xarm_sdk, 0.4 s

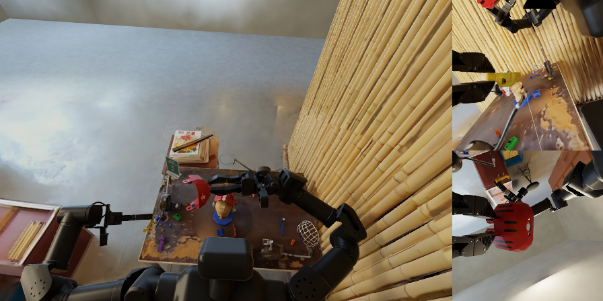R 364 63 512, -11 99 -2, 43 7 90, 29. L 325 362 267, 24 -93 -28, 36 35 -86, 15. Camera -99 -3 1261, 66 1 -75, 5 -100 2
right.set_servo_cartesian([363.9, 63.0, 512.1, 91.5, -25.9, -174.5])
right.set_gripper_position(225)
left.set_servo_cartesian([325.4, 362.1, 267.1, -108.0, 25.0, -173.4])
left.set_gripper_position(121)

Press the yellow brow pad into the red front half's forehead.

right.set_servo_cartesian([333.8, 50.6, 521.8, 83.1, -24.5, -166.4])
right.set_gripper_position(0)
left.set_servo_cartesian([335.3, 321.7, 295.7, -100.2, 26.3, -174.2])
left.set_gripper_position(0)
